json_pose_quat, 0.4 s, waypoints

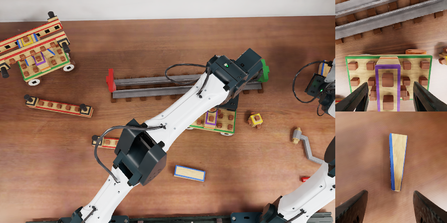R 438 -496 51, 64 -28 -72, -41 -91 -1, 58. L 346 -115 138, 20 -4 -98, -19 -98 0, 57. Camera 31 29 898, 35 0 -94, -3 -100 -1
{"right": {"position": [0.438, -0.496, 0.051], "rotation": [0.076, 0.906, -0.194, 0.369], "gripper": 0.058}, "left": {"position": [0.346, -0.115, 0.138], "rotation": [0.008, 0.990, -0.097, 0.101], "gripper": 0.057}}

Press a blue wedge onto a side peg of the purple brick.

{"right": {"position": [0.443, -0.506, 0.052], "rotation": [0.083, 0.901, -0.206, 0.373]}, "left": {"position": [0.346, -0.114, 0.140], "rotation": [0.009, 0.990, -0.097, 0.104]}}
